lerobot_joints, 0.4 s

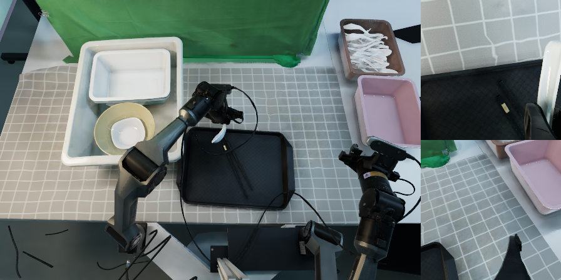R joints -25 40 -42 2 42 -2, 218 -387 275, 74 -32 -59, -39 -92 0, 53. L joints -37 118 -108 -3 68 -31, 378 -9 141, 16 -25 -95, -16 -96 23, 10. Camera -26 43 943, 38 0 -93, 2 -100 1
{"right_j1.pos": -25.0, "right_j2.pos": 39.9, "right_j3.pos": -42.2, "right_j4.pos": 1.6, "right_j5.pos": 42.1, "right_j6.pos": -1.6, "right_grip.pos": 53, "left_j1.pos": -36.8, "left_j2.pos": 118.4, "left_j3.pos": -107.5, "left_j4.pos": -3.4, "left_j5.pos": 68.2, "left_j6.pos": -30.7, "left_grip.pos": 11}

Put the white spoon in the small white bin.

{"right_j1.pos": -25.0, "right_j2.pos": 39.9, "right_j3.pos": -42.2, "right_j4.pos": 1.6, "right_j5.pos": 42.1, "right_j6.pos": -1.6, "right_grip.pos": 54, "left_j1.pos": -20.2, "left_j2.pos": 113.7, "left_j3.pos": -110.5, "left_j4.pos": -7.4, "left_j5.pos": 68.9, "left_j6.pos": -46.9, "left_grip.pos": 5}
